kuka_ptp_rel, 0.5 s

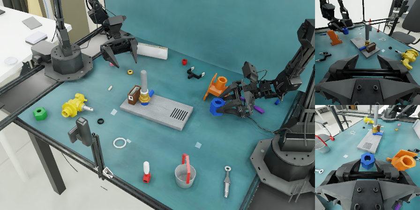R joints -59 10 60 -100 -71 26, 84 -198 73, -48 79 -38, 86 51 -4, 46. L joints 62 4 62 -80 77 155, 71 205 106, -50 -82 -28, -86 52 1, 68. Camera -682 -439 796, 61 40 -69, 55 -84 0

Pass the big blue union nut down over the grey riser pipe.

R: PTP_REL {A1 7.33, A2 -7.75, A3 -8.62, A4 -5.07, A5 -3.37, A6 16.64}
R: GRIP(1.0)
L: PTP_REL {A1 0.23, A2 0.27, A3 -0.22, A4 -0.69, A5 2.74, A6 0.04}
